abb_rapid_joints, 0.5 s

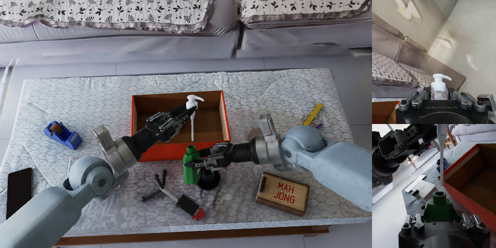R joints 11 41 -69 78 87 -14 -42, 516 -36 129, 11 90 -41, 77 -34 -54, 54. L joints 20 -51 27 -90 -81 -1 15, 602 -37 257, 59 -81 4, -71 -49 50, 28. Camera 116 -3 967, 52 -2 -85, -5 -100 0
T_ROB_R: MoveAbsJ [10.5,41.2,-68.6,78.1,87.1,-14.2,-41.9], vmax, fine, tool0;
T_ROB_R: g_MoveTo 53.9;
T_ROB_L: MoveAbsJ [20.3,-50.7,27.1,-90.1,-81.2,-1.2,15.2], vmax, fine, tool0;
T_ROB_L: g_MoveTo 27.6;

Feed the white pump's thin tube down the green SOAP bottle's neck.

T_ROB_R: g_MoveTo 13.3;
T_ROB_L: MoveAbsJ [24.9,-49.4,28.4,-90.9,-79.1,-5.4,16.4], vmax, fine, tool0;
T_ROB_L: g_MoveTo 0.0;
